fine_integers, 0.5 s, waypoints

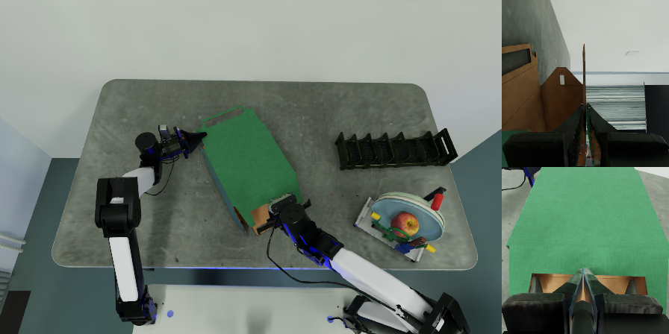R 299 -57 140, 69 39 -61, 49 -87 0, 0. L 541 170 124, 46 -89 0, 0 0 100, 2. Camera 15 13 959, 44 -1 -90, 2 -100 2
29913,-5742,13977,-25452,-6613,-12553,0,54123,16958,12364,15386,3800,3733,248

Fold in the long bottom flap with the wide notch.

31288,-6045,12201,-25414,-6370,-13021,0,54123,16958,12364,15414,3918,3667,0
